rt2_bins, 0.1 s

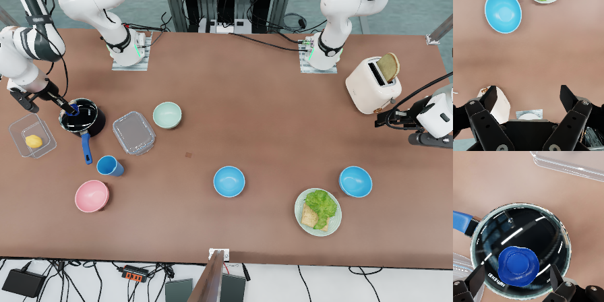R 389 -665 154, 1 1 -100, -63 -78 -2, 83. L 565 525 399, -17 -6 -98, -5 -100 7, 89. Camera 868 35 1036, -32 -1 -95, -2 100 0

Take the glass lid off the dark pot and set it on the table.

0 128 128 126 128 128 128 19 128 128 128 128 128 128 0
